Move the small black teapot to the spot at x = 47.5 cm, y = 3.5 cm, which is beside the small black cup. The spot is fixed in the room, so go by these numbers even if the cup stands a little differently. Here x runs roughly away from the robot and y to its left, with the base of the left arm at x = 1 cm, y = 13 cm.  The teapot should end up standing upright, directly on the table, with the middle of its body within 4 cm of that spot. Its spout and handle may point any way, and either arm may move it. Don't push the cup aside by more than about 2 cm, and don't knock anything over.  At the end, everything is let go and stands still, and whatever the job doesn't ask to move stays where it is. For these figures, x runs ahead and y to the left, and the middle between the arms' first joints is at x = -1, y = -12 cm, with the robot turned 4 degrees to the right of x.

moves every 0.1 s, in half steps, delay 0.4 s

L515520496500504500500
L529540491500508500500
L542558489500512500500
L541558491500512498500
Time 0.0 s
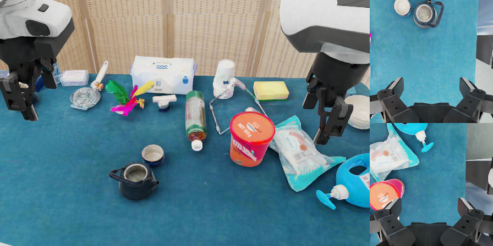C545 R561601350500600501492501400085e551518231 L435601362498600502492502400085e428516243

L535548494500508498500
L535548494500508498500
L539552493500510500500
L546558489498510500500
L527536495
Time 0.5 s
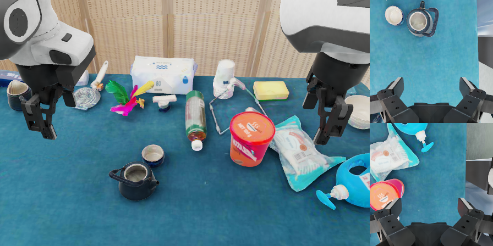C545 R561601350500600501492501400085e551518231 L443612359498600502483501401085e427516245

L525534497500504498500
L531542494500508498500
L546562485500510500500
L529540493
L525528497500504498500
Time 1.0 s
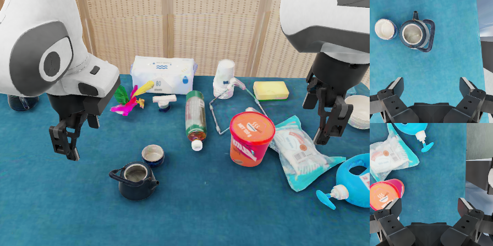C545 R561601350500600501492501400085e551518231 L452624357499600501476500403085e427513251

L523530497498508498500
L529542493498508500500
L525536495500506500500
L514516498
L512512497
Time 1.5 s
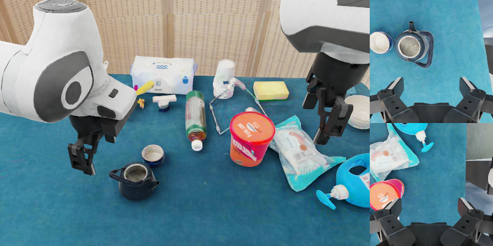C545 R561601350500600501492501400085e551518231 L459634355499600501470500405085e428511257

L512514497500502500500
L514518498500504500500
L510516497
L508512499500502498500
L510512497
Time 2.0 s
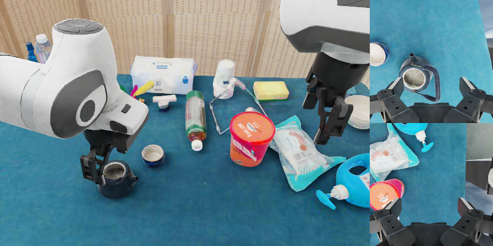C545 R561601350500600501492501400085e551518231 L464641354499600500465500406085e429510264

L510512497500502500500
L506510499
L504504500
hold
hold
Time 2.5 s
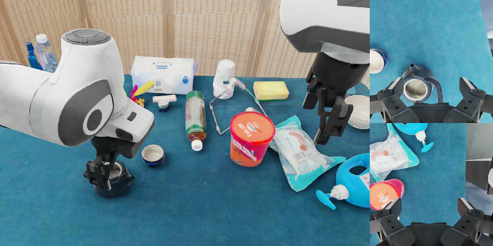C545 R561601350500600501492501400085e551518231 L466644353500600500463500407085e430509268

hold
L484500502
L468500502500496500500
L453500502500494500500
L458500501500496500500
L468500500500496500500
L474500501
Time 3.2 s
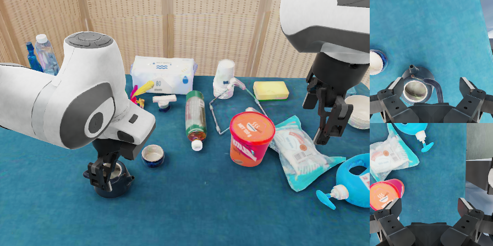C545 R561601350500600501492501400085e551518231 L465645353499600500464500407085e431509268

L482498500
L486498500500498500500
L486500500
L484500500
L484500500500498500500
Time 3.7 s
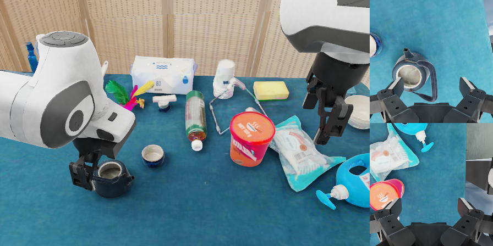C545 R561601350500600501492501400085e551518231 L457645354499600500467500405085e430510266

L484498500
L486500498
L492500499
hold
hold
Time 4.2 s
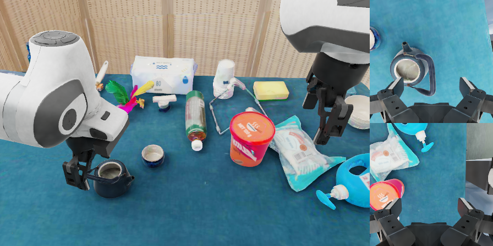C545 R561601350500600501492501400085e551518231 L454645354500600500469500405085e429510265

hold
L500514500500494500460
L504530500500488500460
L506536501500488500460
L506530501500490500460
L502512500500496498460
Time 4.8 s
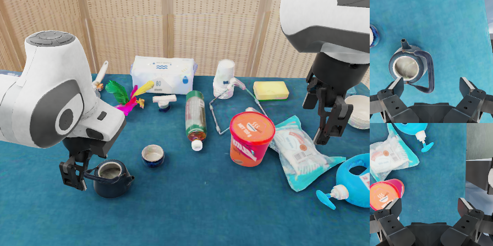C545 R561601350500600501492501400085e551518231 L452645354499600500469500405085e429510265

L502508500500500498460
L502504500500500500460
L502502500500500500467
L502500500500500500477
L500500500500498500487
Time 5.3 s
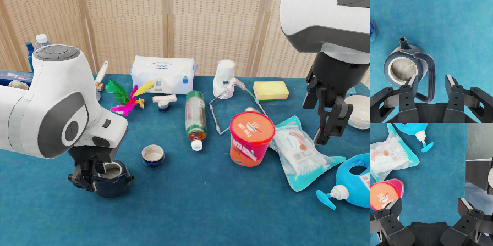C545 R561601350500600501492501400085e551518231 L453651354500600500477500403038e431509273

L500500498500498500492
L500500500500500500492
L500488500500500500492
L500476500
L500454500
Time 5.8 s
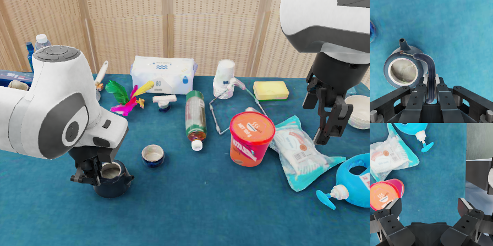C545 R561601350500600501492501400085e551518231 L453652354500600500477500403008e431509272

L502440500
L502438500
L502442500
L502468500
L502488500
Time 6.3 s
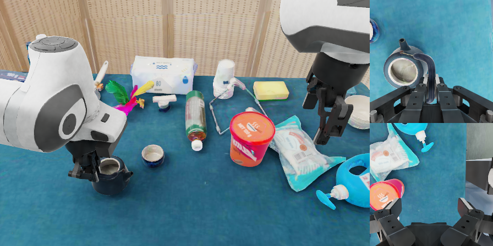C545 R561601350500600501492501400085e551518231 L453646354499600500478500403008e430510266

hold
hold
L502498504
L502498504
hold
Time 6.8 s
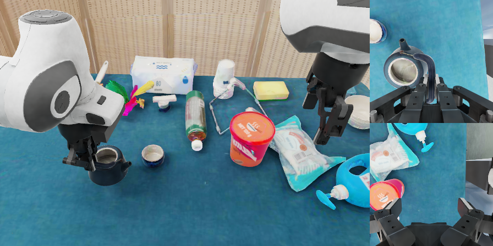C545 R561601350500600501492501400085e551518231 L453637354499600500477500403008e428512256

hold
hold
hold
L497500522
L495500544
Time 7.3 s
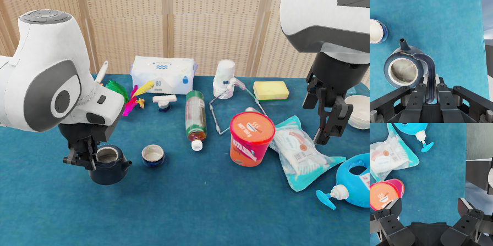C545 R561601350500600501492501400085e551518231 L453637354500600500478500403008e428511257

L490504565
L490508569
L492506551
L492516547
L492526547
L491532553
L494518532
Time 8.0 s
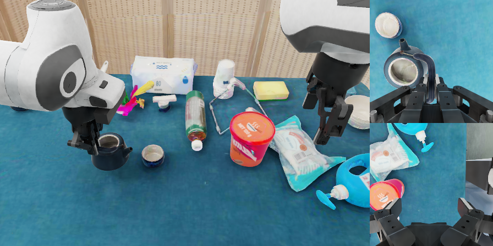C545 R561601350500600501492501400085e551518231 L452638367500600500478500403008e430509271

L496514514
L497520506
L497528510
L497524512
L497514510
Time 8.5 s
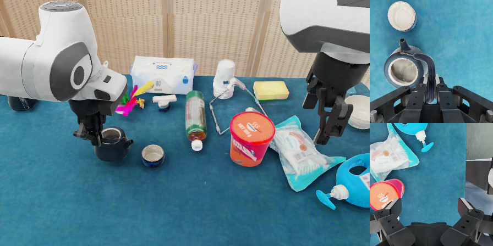C545 R561601350500600501492501400085e551518231 L450644377500600500478500403008e432509287

L499510506
L500512504
L498512502
L498512502
L498512502
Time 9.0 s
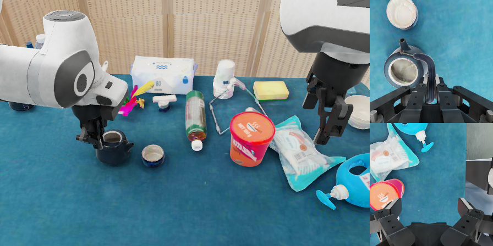C545 R561601350500600501492501400085e551518231 L450649379500600500478500403008e433510292

L498506500
hold
hold
hold
hold
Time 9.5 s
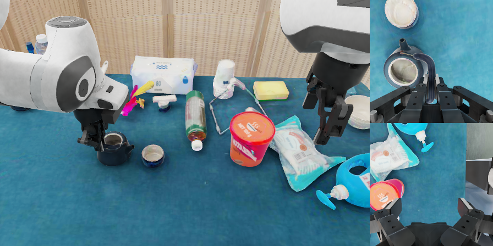C545 R561601350500600501492501400085e551518231 L450652380500600500477500403008e433511295

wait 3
L498502498500500500540
L498502498500500500540
L498500498500500500540
L504496502500500500540
L504482502500500500540
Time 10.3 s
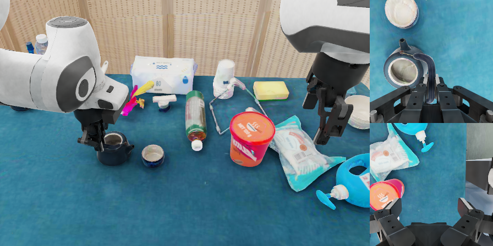C545 R561601350500600501492501400085e551518231 L450652380500600500478500403009e433511295

L502470500500500500540
L500444498500500500538
L500430496498500500529
L502416498498500500520
L502414498500500498510
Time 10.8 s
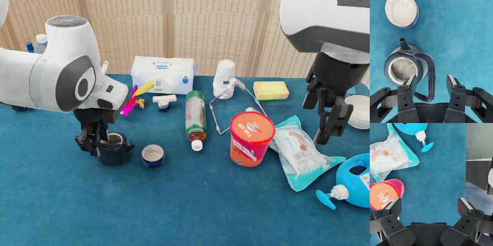C545 R561601350500600501492501400085e551518231 L450650380500600500478500403052e433511293

L502424498
L502434496
L502468498
L502492498
L502506498
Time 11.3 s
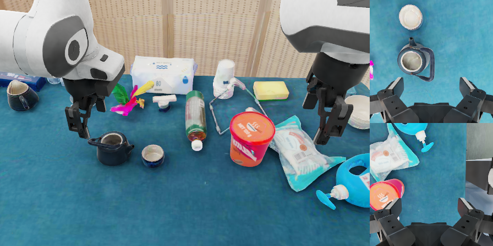C545 R561601350500600501492501400085e551518231 L450631380499600501478501402085e431509279

hold
hold
hold
hold
hold
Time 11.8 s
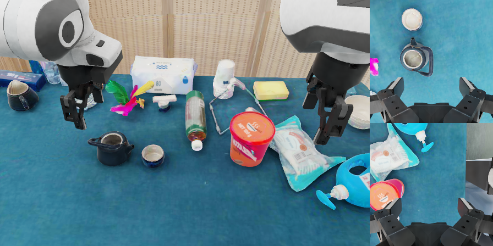C545 R561601350500600501492501400085e551518231 L450625380499600501478501402085e431509274

hold
hold
hold
hold
hold
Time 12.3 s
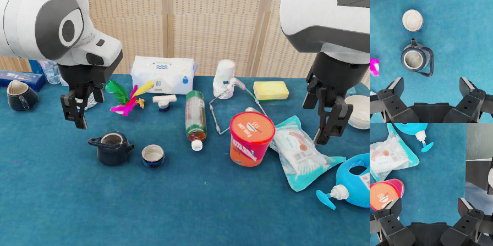C545 R561601350500600501492501400085e551518231 L450625380500600501478501403085e431509274

hold
hold
hold
hold
hold
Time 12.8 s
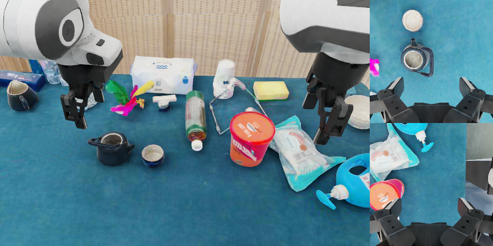C545 R561601350500600501492501400085e551518231 L450624380500600501478501403085e431509274

done
